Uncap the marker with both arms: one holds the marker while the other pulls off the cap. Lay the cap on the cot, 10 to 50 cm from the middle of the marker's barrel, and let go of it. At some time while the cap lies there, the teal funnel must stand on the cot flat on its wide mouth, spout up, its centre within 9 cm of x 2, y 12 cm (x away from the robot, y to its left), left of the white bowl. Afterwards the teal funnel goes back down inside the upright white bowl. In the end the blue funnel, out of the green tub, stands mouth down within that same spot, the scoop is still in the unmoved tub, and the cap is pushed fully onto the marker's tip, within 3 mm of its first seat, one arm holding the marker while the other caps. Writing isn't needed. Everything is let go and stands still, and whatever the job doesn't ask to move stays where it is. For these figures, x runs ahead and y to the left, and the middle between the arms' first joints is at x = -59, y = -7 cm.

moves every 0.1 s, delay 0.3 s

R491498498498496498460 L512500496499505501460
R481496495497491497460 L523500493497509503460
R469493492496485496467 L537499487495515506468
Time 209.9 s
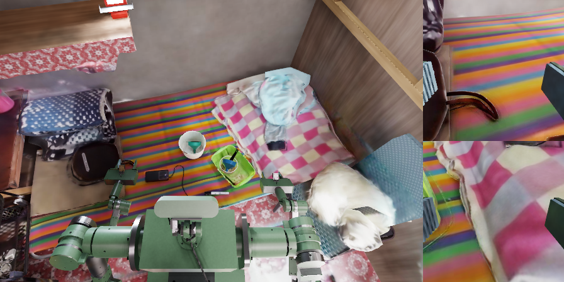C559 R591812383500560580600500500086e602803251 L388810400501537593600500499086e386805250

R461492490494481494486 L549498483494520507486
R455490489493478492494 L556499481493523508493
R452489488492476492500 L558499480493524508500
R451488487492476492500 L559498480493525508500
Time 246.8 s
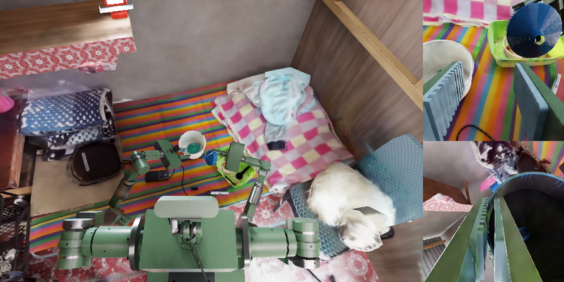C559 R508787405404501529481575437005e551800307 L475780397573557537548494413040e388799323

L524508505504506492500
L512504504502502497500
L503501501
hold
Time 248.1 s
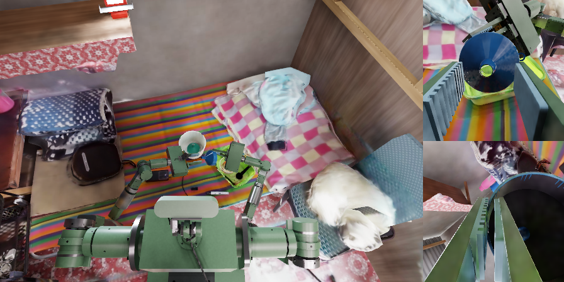C559 R508787405404501529481575437005e551800307 L493784393590533529531499405040e389805310

L502500501500500500460
L500500500500500500476
L500500500500500500487
L500500500500500500487
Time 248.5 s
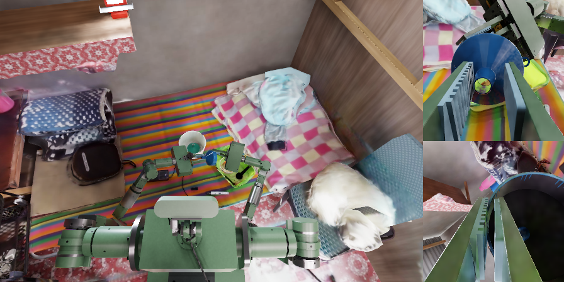C559 R508787405404501529482575437005e551800307 L497786395590533529531499405019e392804311

L500500500500500500487
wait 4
R500500500501500500533
R500500499500500500533
R500500499500500500521
hold
hold
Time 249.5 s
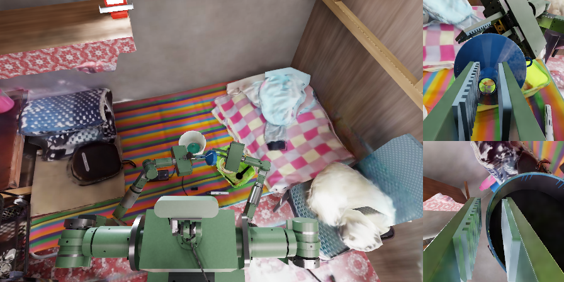C559 R508787405404501529481575437026e551800307 L497785395590533529531499405014e392804311

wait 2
R508500498
R516500495
R528501491501499499500
R535501488502497499500
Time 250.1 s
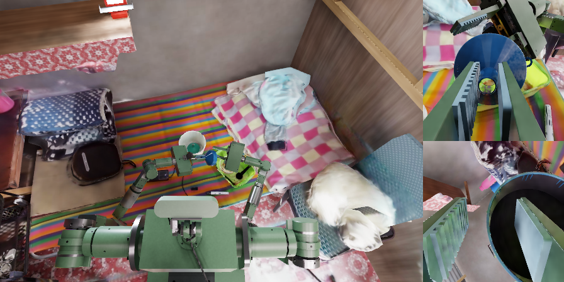C559 R508786404404501529481575437037e551800307 L497785395590533529531499405014e392804311

R525504487508491495500e534506509 L491501506498499503490
R512506486514486492500e534503516 L481501512497498507490
R505507487516484491500 L468500520495497512490
R503506488516484491500 L459501526493496515490
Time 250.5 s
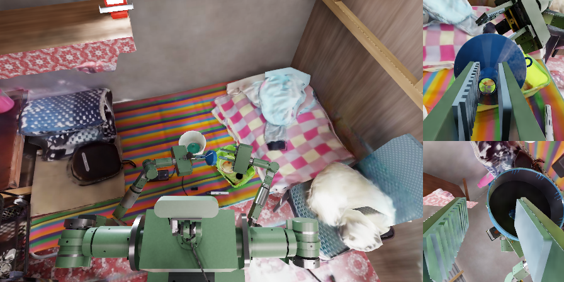C559 R519787400403501525486578439037e558801308 L497786395590534529531498405014e392804313

R502506488515484491500 L452500531493495517490
R502506488515485491500 L449500532492494518490
R502507488515485491500 L448499533492494518490
R502507489515484490500 L448499533492495519490
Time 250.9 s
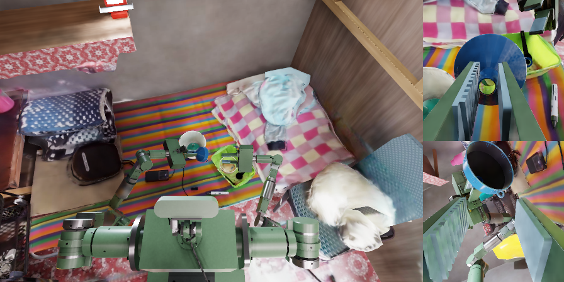C559 R521790394401511503508590458037e570801316 L483786404581552529536496407014e387798324

R502506489516484490500e524493518 L448499533491495519490
R502506489516484491500e525493516 L448498533491494518490
R502508488515484491500 L450507532492494519490
R502507488515484490500 L452516531492494519490
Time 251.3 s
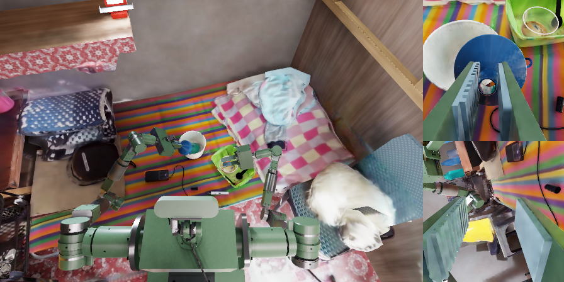C559 R522793389405526484528595484037e577799323 L462787417561575526545495411014e379785342

R502507488515484490500 L466534522492495516490
R502507489516484491500e521492513 L480548514494496513490
R502507489516484491500e524491512 L493555506495497510490
R504507489515484491500 L500555502496498507490
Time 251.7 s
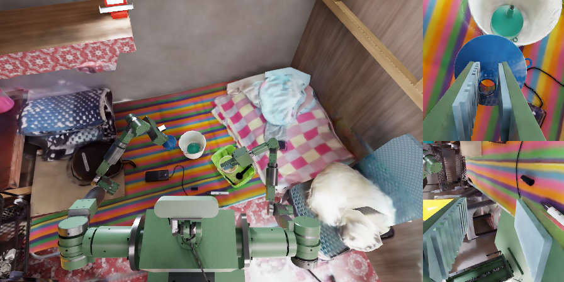C559 R522796384415543470541590514037e585796329 L441793429536591519553497416014e375772354

R503506489515485491500 L502546499497499505490
R502506489515485491500 L502536499498499504490
R502506491514486492500e519490511 L502524500
R501505492512488493500e522489511 L501516500
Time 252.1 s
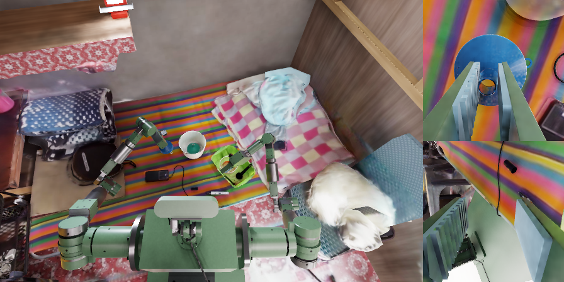C559 R523799379430561464545578545037e591792335 L437815432523596514557498418014e378772354

R503504495509492494500 L500513500
R502503496506494496500 L500512499
R501502498503497498500 L500507499500500500525
Re508496503 L499502500500500500525
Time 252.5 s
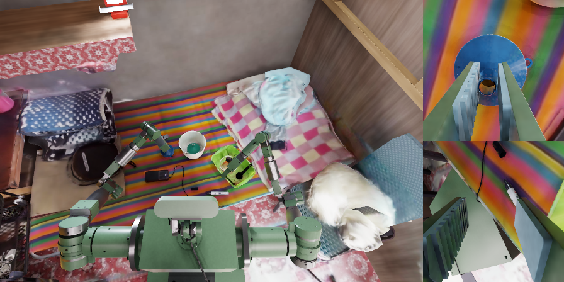C559 R524801375444575465542562566037e597789338 L438825432520597513558499419014e380775353

Re507496503 L499500500500500500516
hold
hold
hold
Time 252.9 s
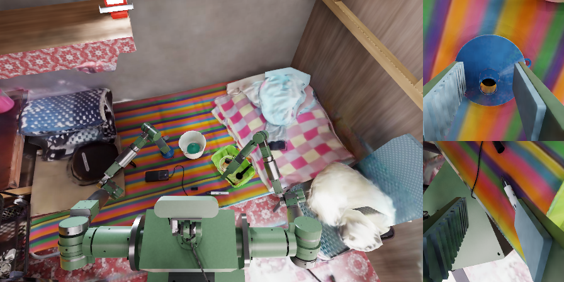C559 R524802374447578466540558570037e599788339 L438827432520597513558499419039e380776352

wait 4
R500502498502498499500 L500489500
R500504496504495498500 L500478500
R500507494506493496500 L507471490501503499500
R500509493508492495500e513492506 L513468480502506497500
R501511492510489494500e516491507 L522488465502510494500
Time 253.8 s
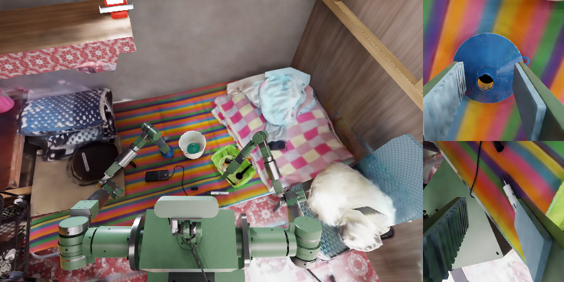C559 R524802374449579466540557572037e600788340 L438825431520597513558499418039e380776352

R503513491512488493500 L527508454502512492500
R501514489513487493500 L530516448502514491500
R500514489513487493500 L530515449503514491500
R501515490513487492500e508493506 L530515448502513492500
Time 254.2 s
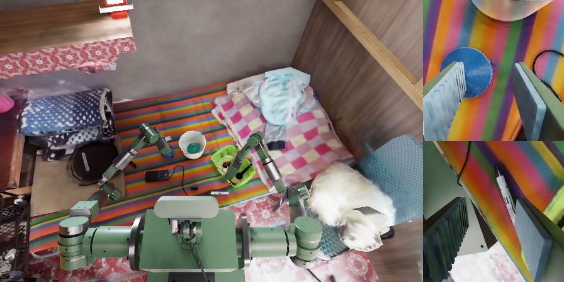C559 R524807370460587471533544584037e603785342 L446816421528595513548498412039e378778349

R501515490513487492500e509491508 L530515448502514492500
R501518492513487493500 L530515449503514491500
R499521494512488493500 L530514448502513491500
R499523496510490494500 L528513452502512492500
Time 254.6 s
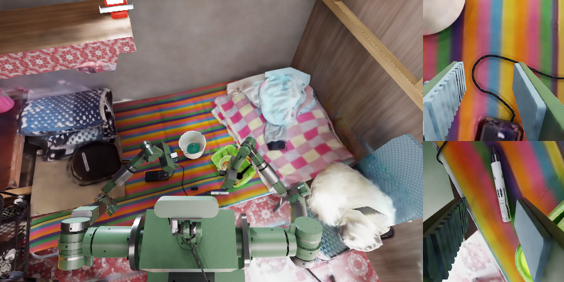C559 R524813366474595482519523595037e605784343 L459822400542590510529497404039e375789336

R498524498508491495500 L525512457502512493500
R498520500506494497500 L518509468501509495500
R498515500504496498500 L513506477501506496500
R500508500502498499500 L506503489501502498500
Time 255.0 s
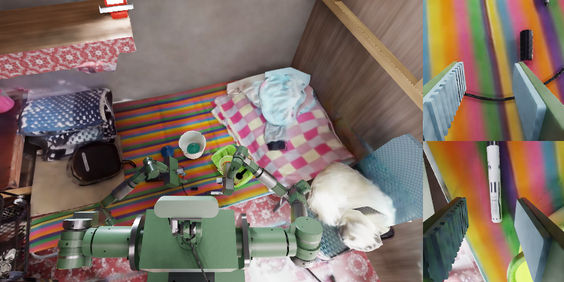C559 R524822364486599495504506600037e606783343 L472827380554584504509499400039e374797323

R500502500 L501502497
hold
hold
hold
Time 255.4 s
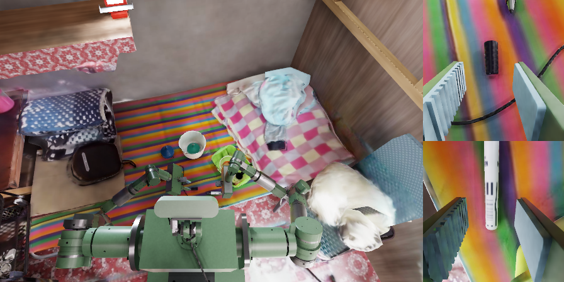C559 R524827364488599499499501600037e606784343 L477829371558581501502500400039e374799318

R500509500 L506505499499499500500
R499517500 L512512498499497500500
R498520499500499499500 L515515498499497500500
R498520499e495513486 L516515499500498500500
R498519499e494514483 L515514500
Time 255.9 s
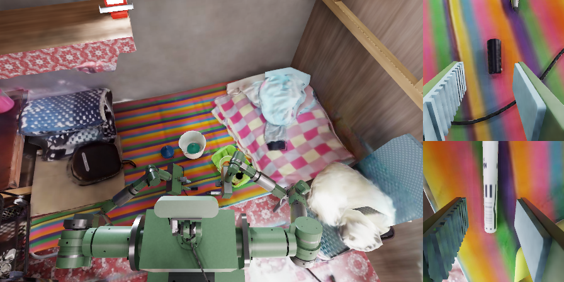C559 R523829364488599500499500600037e606785342 L477831372558582502504500400039e375800317

R498518498 L513513500
R499513499 L508511500
R499510500 L503509499e507504493
R499505500500500500462e497506493 L501505499500500500462e505503494
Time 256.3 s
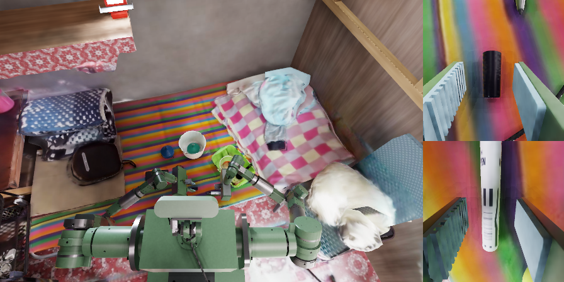C559 R523837364489599500498500600037e605789337 L483837372558582503506499400039e380802315

R500501500500500500462e497505494 L501501500499499500462
R500500499500500500478 L500500500500500500477
R500500500500500500486 L500500500500500500484
R500500500500500500486 L500500500500500500484
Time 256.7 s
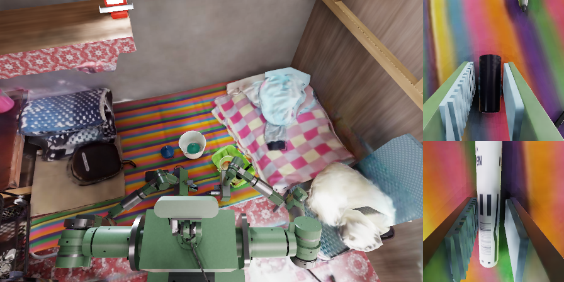C559 R523841364489599500498500600018e604791335 L485840371558582503507499400020e382803313

R500500500500500500486 L500500500500500500484
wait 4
R500496500 L501491499
R500491500 L501481499
R500488500 L510485488500502500490
R500486500 L519491477501504500490
R499488500 L520496482500503500490
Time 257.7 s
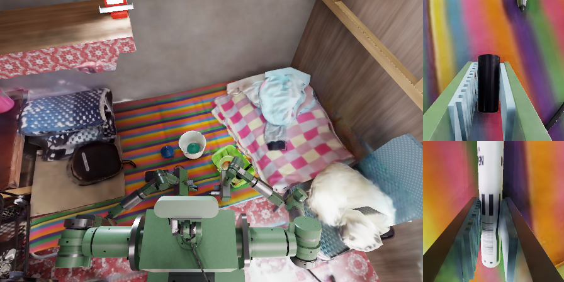C559 R523840364489599499498500600015e604791334 L485838371558582503507499400017e383803313

R499491501e495501500 L518499492500502500490e521505492
R500495501e497502498 L510500498e516504492
R500498500 L504500498
hold
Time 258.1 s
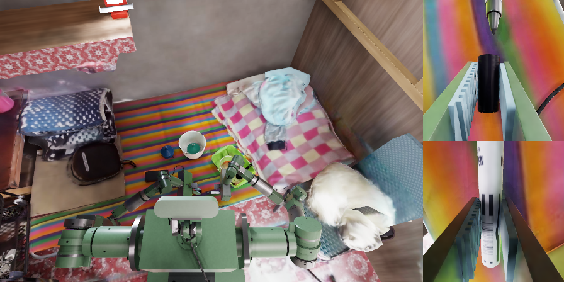C559 R523835364489599500498500600015e603790336 L492834365558582501503500400017e387804313

hold
hold
hold
L508500501
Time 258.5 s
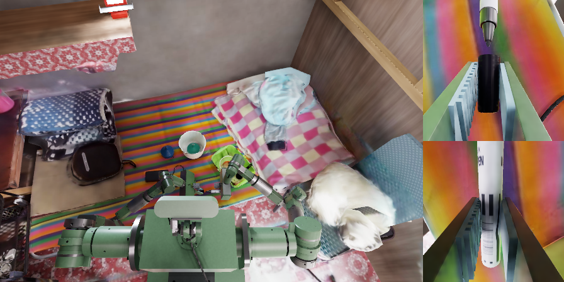C559 R523834364489599500498500600015e602790336 L494833364558581501502500400017e392804312

L517500501
L521499501
L522499501e525502495
L519500501e525502493
L517499500
L515499500
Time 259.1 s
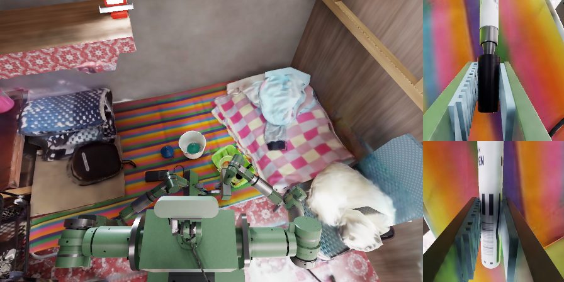C559 R523834364489599500498500600015e602790336 L500834365558582501502500400017e396804313

L514500500
R498500500 L509499500e511501495
R497499500 L504499500e507501494
R497499500 L503498500
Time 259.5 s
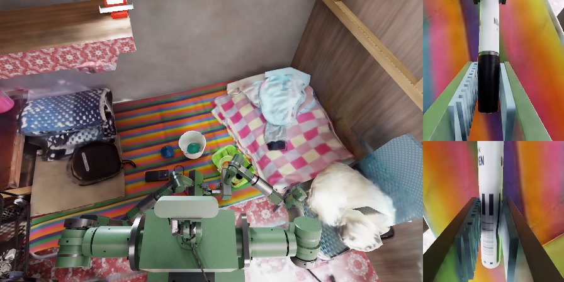C559 R524834364491600500499500600015e602790336 L506835365557582501502500400017e404804312

R497499500 L502498501
R496499500 L502498501
R496499500 L502499500
R497499500 L502499500
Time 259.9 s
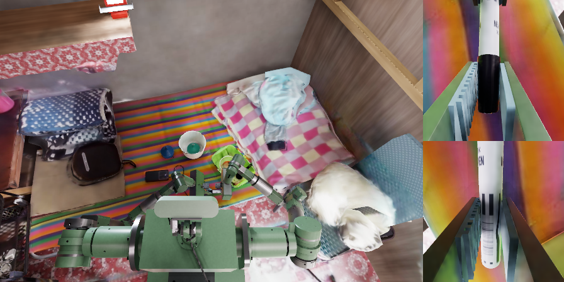C559 R525834364492600500499500600015e603790336 L507835365556583501502500400017e406804311

R497499500 L503498500
R496504499 L500502501
R496509499 L497506501
R497510500 L497508500
R498510500 L496508500e499503490
R498511500 L496507500e500503490
R499511500 L496507499
R500506500500500500519 L498505500500500499518
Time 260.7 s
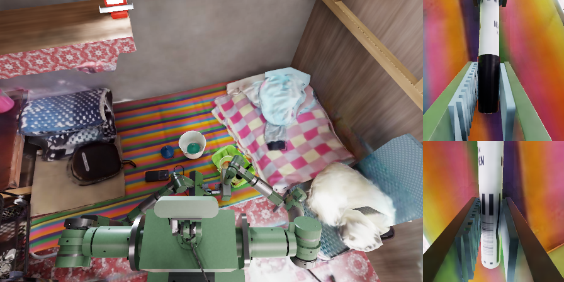C559 R524837364490600500499500600015e603791334 L505838365557582501502500400017e405805309

R500501500500500500519 L500501500500500499518
R500500500500500500512 L500500500500500500511
hold
hold
